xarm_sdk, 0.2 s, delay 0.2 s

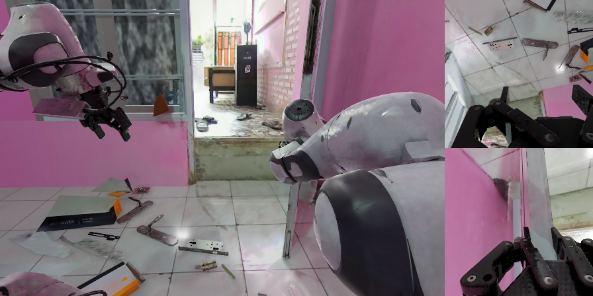R 668 -135 499, 79 -4 -62, 5 100 0, 33. L 321 384 610, 44 0 -90, -1 100 0, 88. Camera -187 -122 798, 90 31 -32, 32 -95 0
right.set_servo_cartesian([667.5, -135.0, 499.0, -179.8, 51.9, 177.3])
right.set_gripper_position(320)
left.set_servo_cartesian([320.7, 384.5, 610.3, -179.7, 25.9, -179.3])
left.set_gripper_position(849)

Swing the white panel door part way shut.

right.set_servo_cartesian([675.7, -74.0, 499.7, -179.9, 52.1, 172.6])
right.set_gripper_position(1)
